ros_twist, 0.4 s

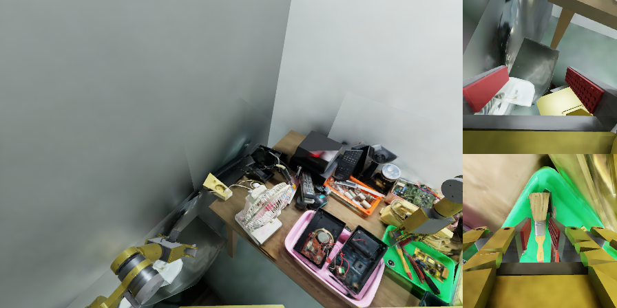R 373 -624 30, -5 10 -99, -4 -99 -10, 29. L 383 178 28, 45 -17 -88, -34 -94 1, 83. Base. Camera 62 0 857, 68 -1 -73, -2 -100 0

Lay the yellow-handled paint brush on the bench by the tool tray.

right_twist: {linear: {x: 0.001, y: -0.001, z: -0.007}, angular: {x: 0.00, y: 0.00, z: 0.00}}
right_gripper: {position: 0.030}
left_twist: {linear: {x: 0.000, y: 0.000, z: 0.000}, angular: {x: 0.00, y: 0.00, z: 0.00}}
left_gripper: {position: 0.083}
cmd_vel: {linear: {x: 0.000, y: 0.000}, angular: {z: 0.000}}
